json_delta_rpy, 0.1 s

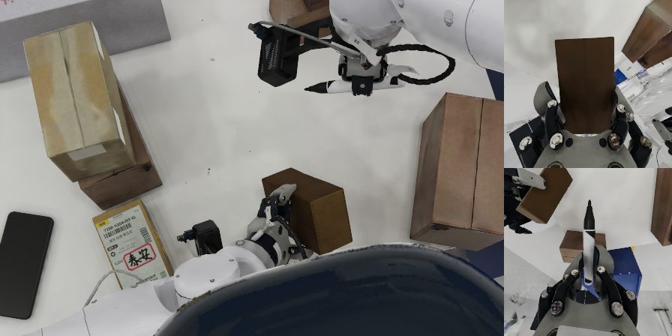R 475 -204 286, -10 -10 -99, 93 -37 -6, 16. L 365 -92 118, 45 -59 -67, 81 -5 59, 92. Camera 189 22 1045, 27 -8 -96, -27 -96 0

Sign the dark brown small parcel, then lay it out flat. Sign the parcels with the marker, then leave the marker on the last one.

{"right": {"position": {"x": 0.1, "y": 0.1, "z": -0.5}, "grip": 0.00}, "left": {"position": {"x": -1.7, "y": -3.3, "z": 1.2}, "rotation": {"roll": 2.2, "pitch": -2.3, "yaw": -4.4}, "grip": 0.59}}
